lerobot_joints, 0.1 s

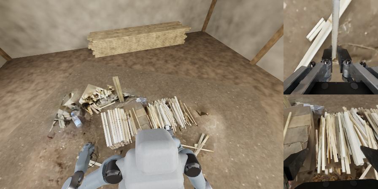R joints -90 66 22 116 22 -27 10, 424 -209 245, 81 12 -57, 14 -99 -1, 101. L joints 91 -32 -31 -78 -143 -12 -57, 186 642 91, -7 25 -97, 96 28 0, 10. Camera -67 44 1472, 63 -2 -78, -7 -100 -3
{"right_j1.pos": -90.5, "right_j2.pos": 66.3, "right_j3.pos": 21.8, "right_j4.pos": 115.7, "right_j5.pos": 21.9, "right_j6.pos": -26.5, "right_j7.pos": 9.6, "right_grip.pos": 100, "left_j1.pos": 91.3, "left_j2.pos": -32.3, "left_j3.pos": -31.5, "left_j4.pos": -78.5, "left_j5.pos": -143.3, "left_j6.pos": -11.6, "left_j7.pos": -57.4, "left_grip.pos": 10}

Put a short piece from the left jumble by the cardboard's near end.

{"right_j1.pos": -90.5, "right_j2.pos": 66.3, "right_j3.pos": 21.8, "right_j4.pos": 115.7, "right_j5.pos": 21.9, "right_j6.pos": -26.5, "right_j7.pos": 9.6, "right_grip.pos": 100, "left_j1.pos": 98.8, "left_j2.pos": -32.3, "left_j3.pos": -33.4, "left_j4.pos": -85.1, "left_j5.pos": -142.8, "left_j6.pos": -11.7, "left_j7.pos": -54.5, "left_grip.pos": 0}
